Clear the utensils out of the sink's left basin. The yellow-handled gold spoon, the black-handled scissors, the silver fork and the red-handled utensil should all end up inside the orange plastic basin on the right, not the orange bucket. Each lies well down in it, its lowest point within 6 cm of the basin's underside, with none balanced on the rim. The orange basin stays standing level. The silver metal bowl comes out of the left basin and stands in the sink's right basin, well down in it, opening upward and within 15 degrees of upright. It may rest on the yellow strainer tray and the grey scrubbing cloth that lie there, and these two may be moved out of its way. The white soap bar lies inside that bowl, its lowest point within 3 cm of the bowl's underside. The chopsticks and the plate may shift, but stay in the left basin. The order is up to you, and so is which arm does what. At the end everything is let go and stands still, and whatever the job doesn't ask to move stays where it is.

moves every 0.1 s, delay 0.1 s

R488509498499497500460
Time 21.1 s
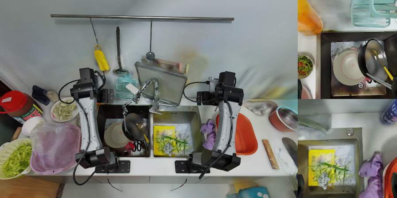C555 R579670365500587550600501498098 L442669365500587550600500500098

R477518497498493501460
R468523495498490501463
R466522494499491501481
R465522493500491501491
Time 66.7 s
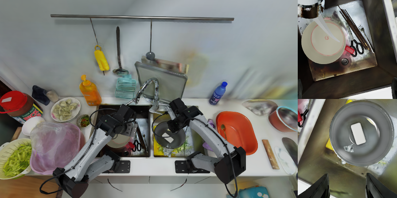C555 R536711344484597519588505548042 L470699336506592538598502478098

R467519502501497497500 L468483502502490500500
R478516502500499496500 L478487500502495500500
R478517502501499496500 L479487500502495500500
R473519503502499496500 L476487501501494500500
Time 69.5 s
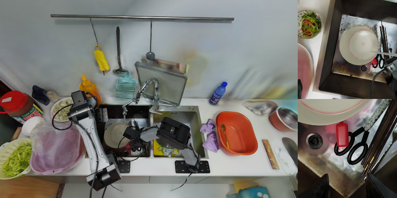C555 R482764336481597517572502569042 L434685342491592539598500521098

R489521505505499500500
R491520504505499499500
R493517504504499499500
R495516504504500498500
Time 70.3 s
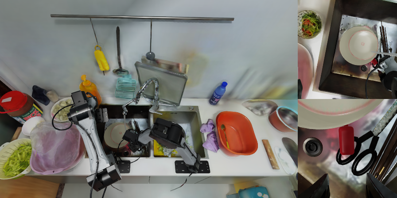C555 R479773335479596517571503570042 L434684342491592539598500521098

R495511505504500498500
R494508506504500499500
R493504507505500500500
R492503507505500500500
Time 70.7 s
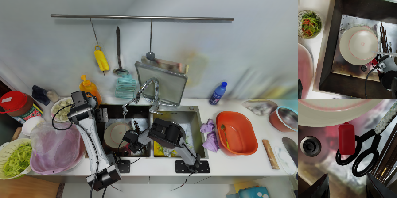C555 R479775335479596517571503570042 L434684342491592539598500521098

R494504506504500499500
R494504506504500499500
R494504506504500499500
R494504506504500499500
R494504506504500499500
R494504506504500499500
R496503505504500499500
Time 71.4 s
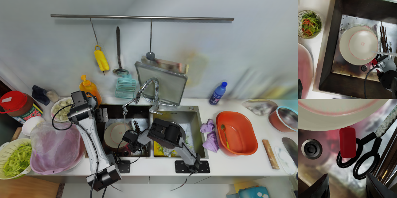C555 R478776336480596518571502570042 L434684342491592539598500521098

R498501504503500499500
R499500503
R499500502
hold
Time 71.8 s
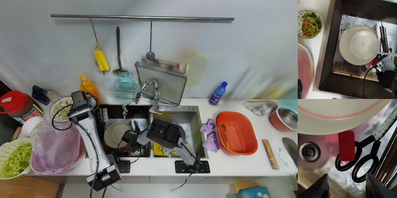C555 R478776336480596520571500570042 L434684342491592539598500521098

hold
hold
hold
R497504502
R496508503
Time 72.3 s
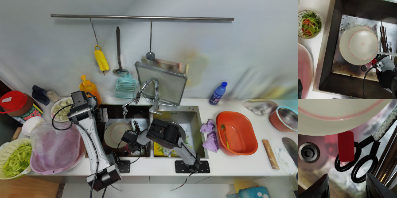C555 R478776337480596521571499570042 L434684342491592539598500521098

R494514505500499500500
R493517507500498500500
R493518508
R494517508
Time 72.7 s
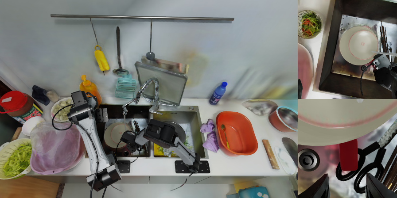C555 R475782338480596521570499571042 L434684342491592539598500521098

R497511506
R497509506500498500500
R497509506
R498508506
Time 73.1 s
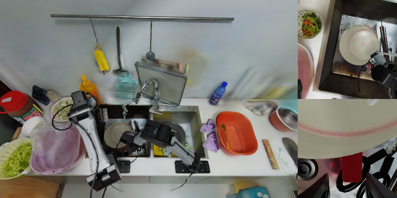C555 R473785338480596521569499572042 L434684342491592539598500521098

R501508505
R501508506
R500507506
R500507506
